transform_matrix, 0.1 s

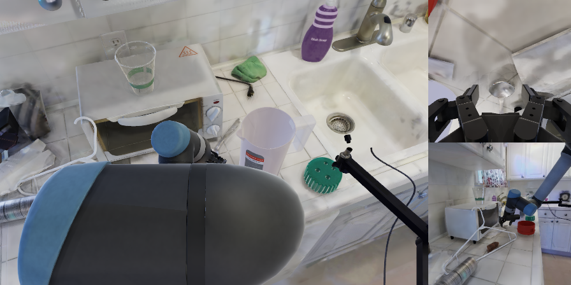R 635 -162 28, 30 -40 -87, 79 61 -1, 61. Camera 150 3 812, 54 -20 -81, -34 -94 0
matrix: -0.531 0.794 0.296 0.635 0.686 0.607 -0.400 -0.162 -0.498 -0.009 -0.867 0.028; gripper: 0.061

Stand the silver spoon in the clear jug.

matrix: -0.526 0.794 0.304 0.636 0.688 0.608 -0.397 -0.162 -0.500 0.000 -0.866 0.025; gripper: 0.021
